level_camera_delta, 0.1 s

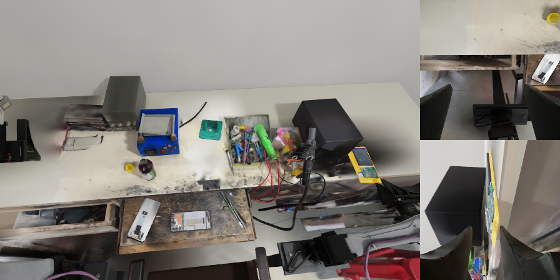R 729 797 301, -5 6 100, 5 100 -6, 33. L -485 510 255, -4 88 48, 100 0 9, 87. Camera 814, 3 85 53, 100 -3 0

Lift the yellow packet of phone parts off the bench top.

R492514503498500505501 L500500500
